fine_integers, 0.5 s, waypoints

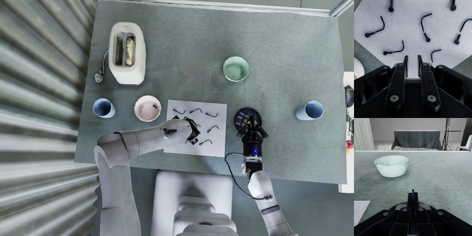R 466 -178 60, 99 -2 -17, -2 -100 0, 4. L 395 110 65, 5 4 -100, -71 -70 -6, 19. Camera 298 130 1049, 15 1 -99, 6 -100 0
46644,-17831,5974,23936,-169,20157,368,39528,10951,6458,-28419,11970,-415,1856

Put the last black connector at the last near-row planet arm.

46654,-17831,5998,23902,-164,20178,0,49039,24605,7849,-23576,19598,-1291,1915
